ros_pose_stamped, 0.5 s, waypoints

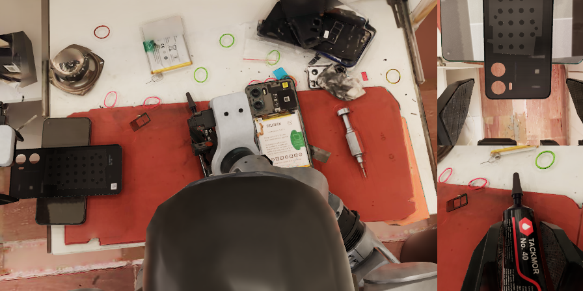R 262 21 26, 70 35 -63, 23 -93 -27, 30. L 221 283 48, -5 -45 -89, -100 7 2, 82. Camera 44 20 731, 26 -3 -97, -10 -100 0
right_pose: {position: {x: 0.2616, y: 0.0209, z: 0.0256}, orientation: {x: -0.900, y: -0.051, z: -0.396, w: 0.174}}
right_gripper: {position: 0.0304}
left_pose: {position: {x: 0.2205, y: 0.2826, z: 0.0478}, orientation: {x: 0.663, y: -0.712, z: 0.151, w: 0.174}}
left_gripper: {position: 0.0816}

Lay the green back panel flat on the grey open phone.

right_pose: {position: {x: 0.2600, y: 0.0080, z: 0.0526}, orientation: {x: -0.892, y: -0.049, z: -0.421, w: 0.156}}
right_gripper: {position: 0.0579}
left_pose: {position: {x: 0.2226, y: 0.2834, z: 0.0318}, orientation: {x: 0.664, y: -0.709, z: 0.165, w: 0.171}}
left_gripper: {position: 0.0817}
